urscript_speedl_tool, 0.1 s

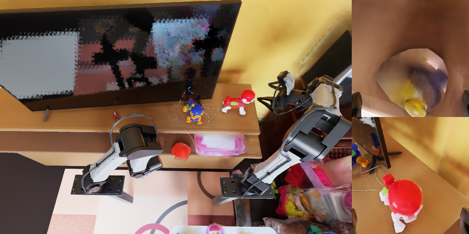R 389 673 481, -68 47 55, 64 2 77, 98. L -184 978 331, -21 59 78, 96 -2 28, 97. Camera 1015, 1 88 47, 100 -1 0

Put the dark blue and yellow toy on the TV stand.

speedl(in_tool([0.000, 0.000, 0.000, 0.00, 0.00, 0.00]), a=5) # right
rq_move(0) # right
speedl(in_tool([0.000, -0.002, 0.081, -0.11, -0.02, 0.10]), a=5) # left
rq_move(1) # left
